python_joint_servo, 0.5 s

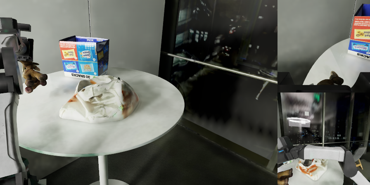R joints 48 134 137 -24 8 10, 452 475 175, 72 59 -37, 60 -79 -11, 39. Camera -141 -349 442, 84 34 -43, 39 -92 5
arm.servo_j([0.836, 2.343, 2.387, -0.427, 0.139, 0.166])
arm.gripper.move(0.039)

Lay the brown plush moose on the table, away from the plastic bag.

arm.servo_j([0.871, 2.444, 2.420, -0.467, 0.175, 0.210])
arm.gripper.move(0.028)
